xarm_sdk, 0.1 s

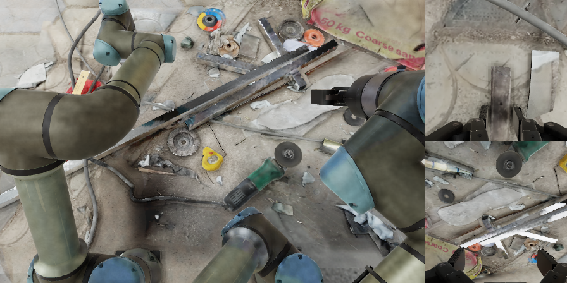R 373 -279 430, 50 -3 -87, 0 100 -3, 88. L 721 252 17, 1 0 -100, 0 100 0, 33. Camera 82 -3 974, 33 -2 -94, -2 -100 1
right.set_servo_cartesian([372.9, -279.4, 430.3, -177.7, 29.9, -179.0])
right.set_gripper_position(850)
left.set_servo_cartesian([720.8, 252.3, 17.0, -179.9, 0.4, -179.9])
left.set_gripper_position(320)

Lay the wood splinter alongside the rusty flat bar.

left.set_servo_cartesian([720.9, 252.3, 20.3, -179.9, 0.4, -179.9])
left.set_gripper_position(379)
